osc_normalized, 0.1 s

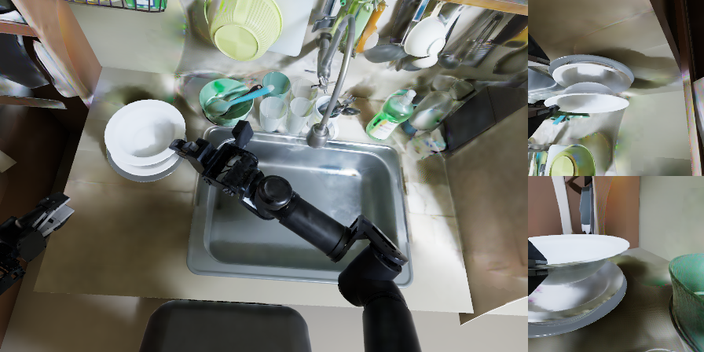R 510 167 110, 42 81 -42, -19 -37 -91, 3. L 320 370 150, 86 -38 -35, 32 -13 94, 40. Camera 150 3 847, 38 -8 -92, 7 -99 12

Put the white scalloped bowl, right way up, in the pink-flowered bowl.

[0.002, 0.003, -0.013, 0.000, 0.000, 0.000, 1.00, 0.000, 0.000, 0.000, 0.000, 0.000, 0.000, 0.25]
